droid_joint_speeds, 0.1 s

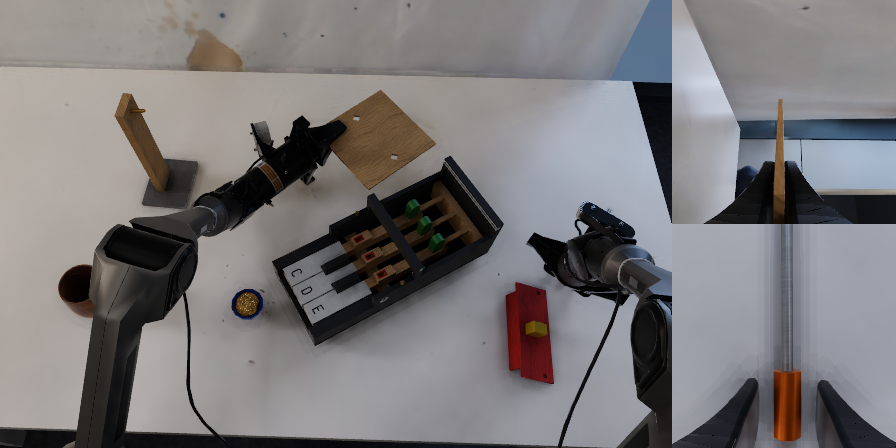R joints -11 110 -52 -25 23 53, 358 -371 13, 26 -21 -94, -62 -78 1, 30. L joints -17 141 -87 39 -59 -115, 561 25 123, 67 -74 1, -1 1 100, 4. Camera -7 6 875, 46 2 -89, 3 -100 0

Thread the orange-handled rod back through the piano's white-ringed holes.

[0.00, -0.01, 0.04, -0.05, -0.05, 0.02, 0.78, 0.00, 0.00, 0.00, 0.00, 0.00, 0.00, 1.00]
